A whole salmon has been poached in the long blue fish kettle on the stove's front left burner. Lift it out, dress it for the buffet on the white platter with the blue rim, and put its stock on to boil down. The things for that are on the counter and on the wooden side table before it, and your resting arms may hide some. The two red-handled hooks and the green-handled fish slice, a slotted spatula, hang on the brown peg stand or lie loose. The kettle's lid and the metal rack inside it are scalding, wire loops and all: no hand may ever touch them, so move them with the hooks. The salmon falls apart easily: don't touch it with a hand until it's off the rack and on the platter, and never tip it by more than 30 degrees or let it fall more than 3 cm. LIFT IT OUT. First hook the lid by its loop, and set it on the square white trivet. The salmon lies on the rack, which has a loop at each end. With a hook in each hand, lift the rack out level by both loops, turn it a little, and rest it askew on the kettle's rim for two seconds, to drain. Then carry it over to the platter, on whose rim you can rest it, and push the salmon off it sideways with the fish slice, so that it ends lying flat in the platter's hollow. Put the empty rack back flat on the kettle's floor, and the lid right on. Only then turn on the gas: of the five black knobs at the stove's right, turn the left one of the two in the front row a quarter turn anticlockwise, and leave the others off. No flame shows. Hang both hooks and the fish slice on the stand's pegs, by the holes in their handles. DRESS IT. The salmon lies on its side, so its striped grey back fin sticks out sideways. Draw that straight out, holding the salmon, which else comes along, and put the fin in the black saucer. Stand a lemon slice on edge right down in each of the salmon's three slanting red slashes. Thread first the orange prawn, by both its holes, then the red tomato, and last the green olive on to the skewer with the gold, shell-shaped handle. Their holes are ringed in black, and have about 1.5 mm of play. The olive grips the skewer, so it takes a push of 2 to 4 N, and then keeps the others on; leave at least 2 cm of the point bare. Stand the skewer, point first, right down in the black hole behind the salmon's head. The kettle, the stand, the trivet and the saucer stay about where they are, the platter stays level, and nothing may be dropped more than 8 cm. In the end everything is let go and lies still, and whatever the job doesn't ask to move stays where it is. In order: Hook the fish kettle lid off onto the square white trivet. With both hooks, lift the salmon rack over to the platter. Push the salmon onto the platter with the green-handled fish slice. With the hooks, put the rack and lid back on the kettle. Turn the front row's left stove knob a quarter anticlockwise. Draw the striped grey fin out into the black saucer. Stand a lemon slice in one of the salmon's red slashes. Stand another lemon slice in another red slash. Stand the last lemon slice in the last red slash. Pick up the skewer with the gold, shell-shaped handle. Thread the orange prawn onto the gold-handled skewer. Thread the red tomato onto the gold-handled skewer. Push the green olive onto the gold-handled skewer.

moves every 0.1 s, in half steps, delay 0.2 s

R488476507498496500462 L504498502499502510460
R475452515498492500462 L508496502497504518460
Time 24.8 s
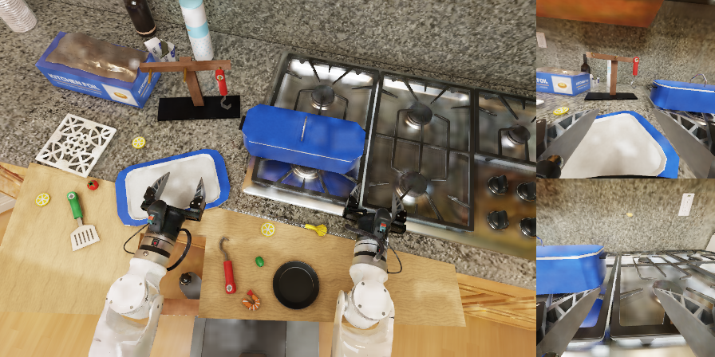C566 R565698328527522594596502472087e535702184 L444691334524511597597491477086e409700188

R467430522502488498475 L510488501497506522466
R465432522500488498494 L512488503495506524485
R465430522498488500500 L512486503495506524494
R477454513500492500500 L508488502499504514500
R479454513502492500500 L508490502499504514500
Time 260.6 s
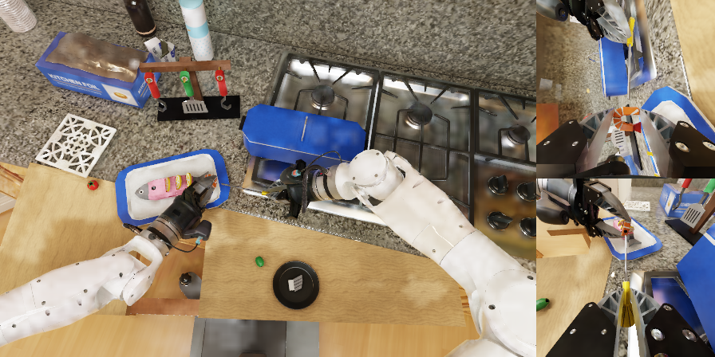C566 R496701325427567514518499598011e583624250 L462693332550530581480595478038e364638235

L512502493
L512502495
L512502495
L508502498
L508500498
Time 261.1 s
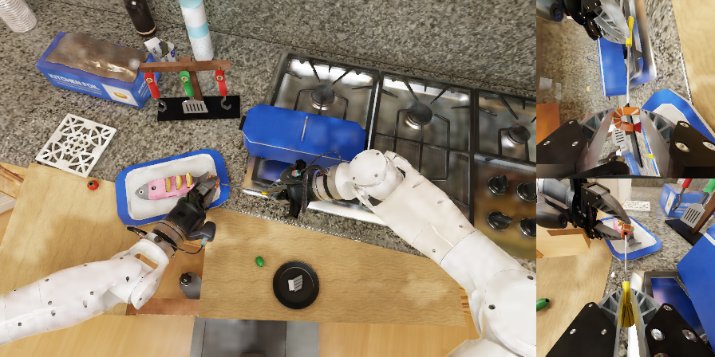C566 R496701325427567514518499598011e583624250 L463693332548530583479595478038e365639238

L508500498
L508502498
L510502497
L510502497
L512500497
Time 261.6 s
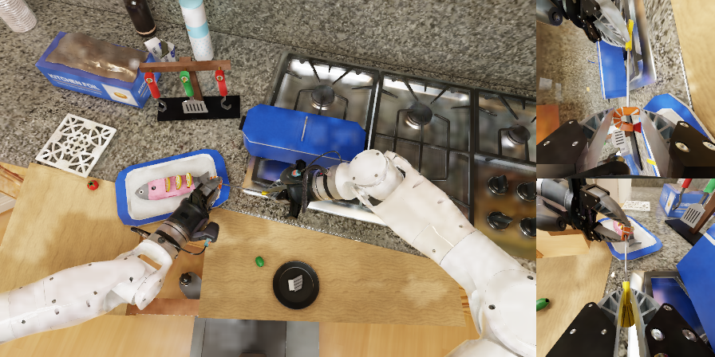C566 R496701325427567514518499598011e583624250 L465694331548530582479595478038e365639239

L514502497
L512502495
L512502495
L514502495
L514502495
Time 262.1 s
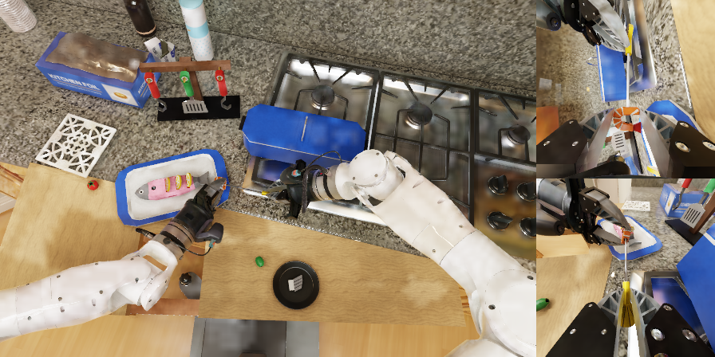C566 R496701325427567514518499598011e583624250 L468694331548530582479595478038e367640242

L514502497
L514502497
L512500497
L510502497
L514502497
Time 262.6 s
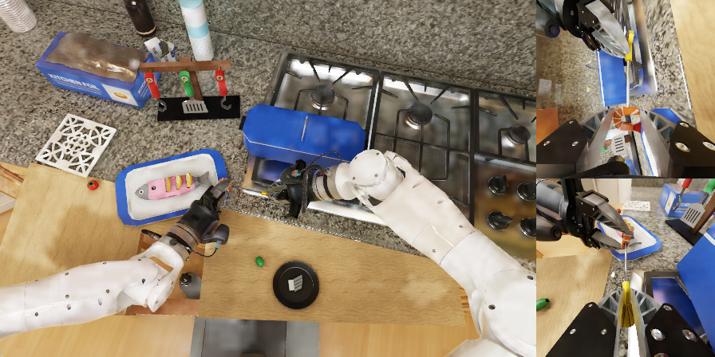C566 R496701325427567514518499598011e583624250 L471695331548530582479595478038e368640245

L512502497
L510502497
L512502497
L512502497
L512502497
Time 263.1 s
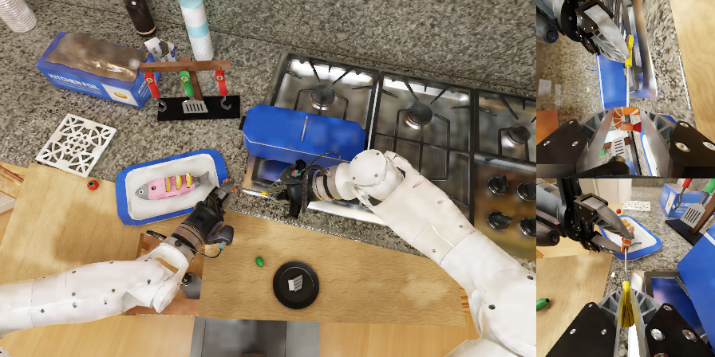C566 R496701325427567513518499598011e583624250 L474695330548530582479595478038e370641247

L514502497
L512502497
L510502497
L512502497
L512502497
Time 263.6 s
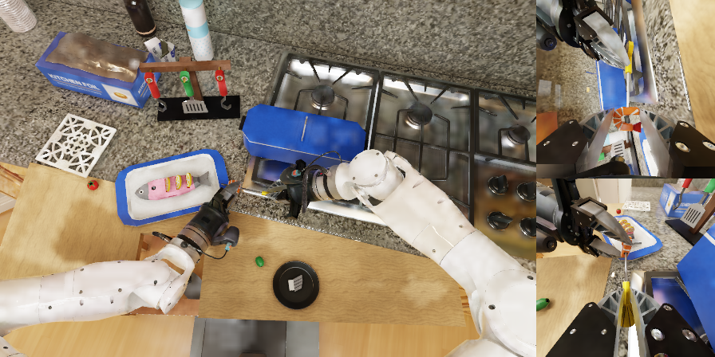C566 R496701325427567513518499598011e583624250 L476696330548530582479595478038e372642250

L512502497e504514502
L514502497e504514504
L512502497
L510502497
L508502498
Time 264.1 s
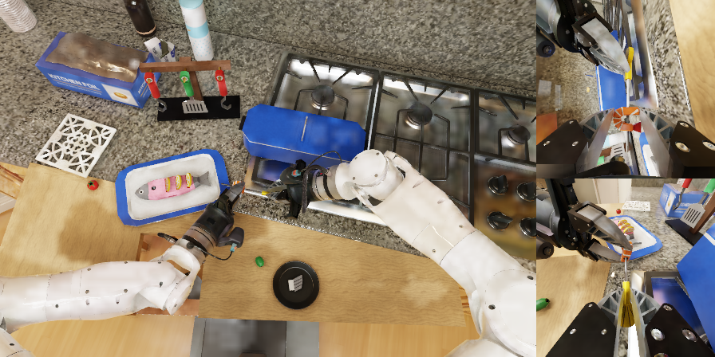C566 R496701325427567514518499598011e583624250 L480696329548530582479595478038e373644252

L506500498
hold
hold
hold
L500500500498500500524
L500500500498500500524
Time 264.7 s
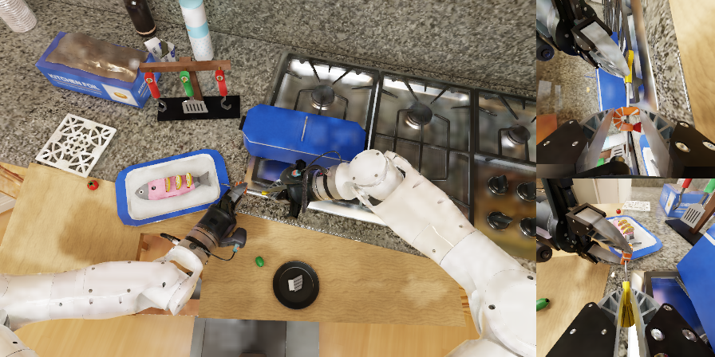C566 R496701325427567514518499598011e583624250 L481697329548530582479595478038e374645253

L500498500500500500517
hold
hold
hold
hold
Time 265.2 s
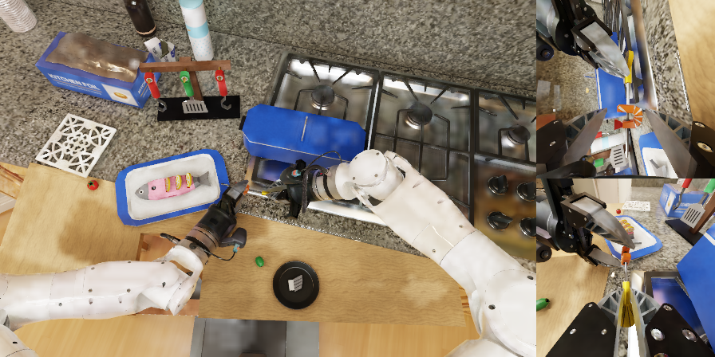C566 R496701325427567514518499598011e583624250 L481697329548530582479595477062e374645253

L487494489
L475488477
L460486466498502502500
L450482463498502504500
L465486474
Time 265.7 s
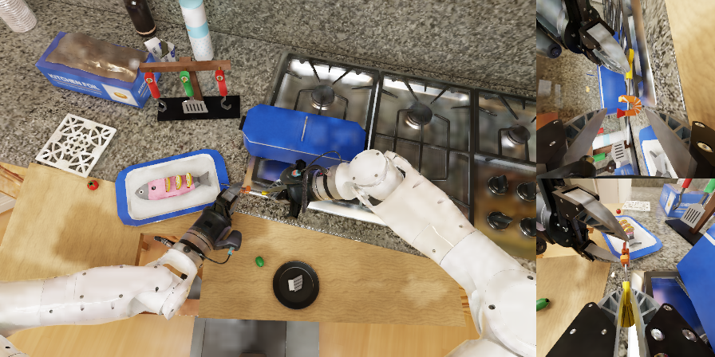C566 R496701325427567514518499598011e583624250 L477695326548530582479595478062e371643248

L461490490493502510488
L442488501489502519488
L434478509493500518493
L440482507491502520500
L434482509489502523500
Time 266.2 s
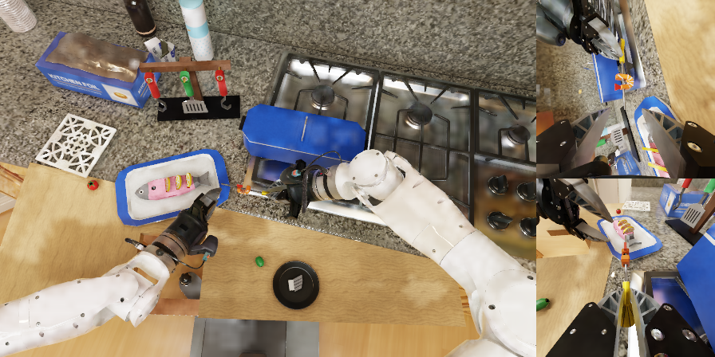C566 R496701325427567514518499598011e583624250 L465692322546539580470592473051e363638233

L437478513493502520500
L435482515493502520500
L429488516489502523500
L433486516491500520500
L431488516493500520500
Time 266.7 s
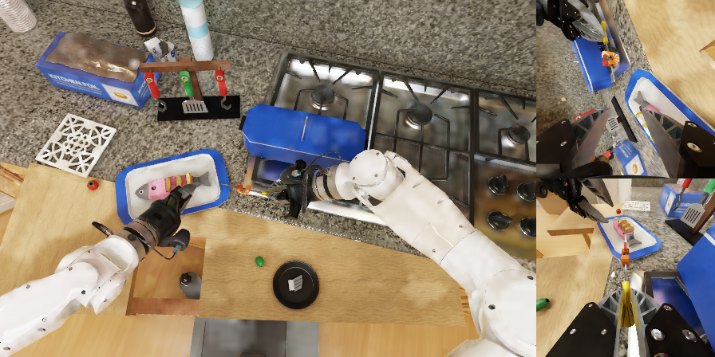C566 R496701325427567514518499598011e583624250 L447689324538556573451580465050e360636219

L429492514489500523500
L431492516491500520500
L435492515491502520500
L427498514489500525500
L435494515491500520500
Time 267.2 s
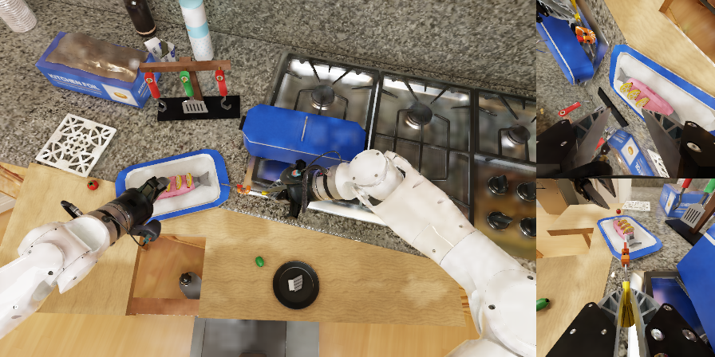C566 R496701325427567514518499598011e583624250 L431688326527569567436565459050e359636216

L435496513491502520500
L429500514489502523500
L435500513491500520500
L433502514491500520500
L429506514489500523500
